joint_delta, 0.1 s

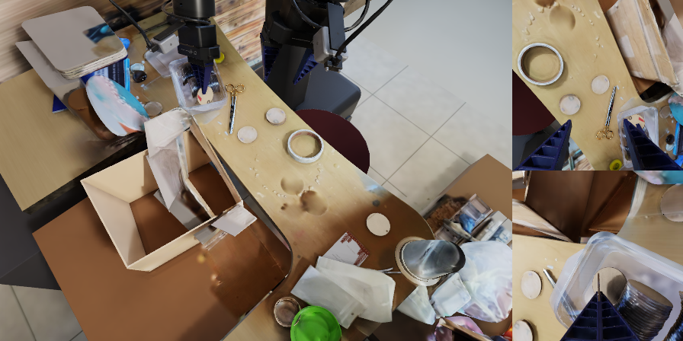R joints -65 -8 73 -60 -43 46 -18, 422 130 49, 38 36 -85, 11 -93 -35, 2. L joints -7 52 2 -123 51 91 4, 353 321 187, 34 -3 -94, 80 -51 31, 59. Camera 648 578 571, -30 -33 -89, -75 67 0

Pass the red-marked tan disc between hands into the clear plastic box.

R495497506501495496501498 L500500500500500500500499
